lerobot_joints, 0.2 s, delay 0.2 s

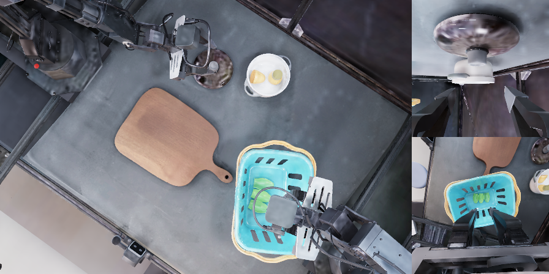R joints -9 -33 39 9 64 -30, 3 -213 203, -11 34 -93, 94 33 1, 29. L joints 34 4 58 9 -31 -4, 215 125 82, 41 -75 -51, 88 48 1, 63. Camera -18 -21 912, 7 5 -100, 57 -82 0
{"right_j1.pos": -8.6, "right_j2.pos": -32.9, "right_j3.pos": 39.4, "right_j4.pos": 9.5, "right_j5.pos": 63.6, "right_j6.pos": -30.3, "right_grip.pos": 45, "left_j1.pos": 34.5, "left_j2.pos": 3.8, "left_j3.pos": 57.6, "left_j4.pos": 8.7, "left_j5.pos": -31.0, "left_j6.pos": -4.1, "left_grip.pos": 99}

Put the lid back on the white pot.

{"right_j1.pos": -8.6, "right_j2.pos": -32.9, "right_j3.pos": 39.4, "right_j4.pos": 9.5, "right_j5.pos": 63.6, "right_j6.pos": -30.3, "right_grip.pos": 47, "left_j1.pos": 35.4, "left_j2.pos": 7.8, "left_j3.pos": 59.2, "left_j4.pos": 9.9, "left_j5.pos": -37.2, "left_j6.pos": -4.3, "left_grip.pos": 99}
